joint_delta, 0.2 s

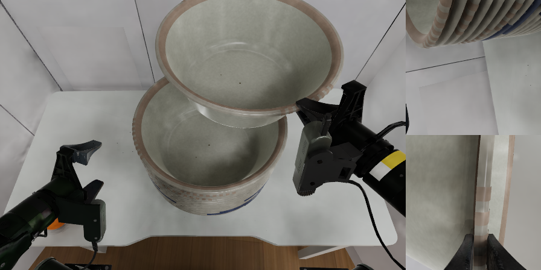R joints 28 47 -58 1 29 -89, 252 -156 469, 86 45 -25, 22 12 97, 7. L joints -23 31 -33 4 36 87, 209 232 314, 82 -27 -51, -48 16 -86, 99. Camera -5 -2 804, 51 2 -86, 2 -100 -1

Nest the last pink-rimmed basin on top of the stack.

R580477524496510502493 L500500500500500500501
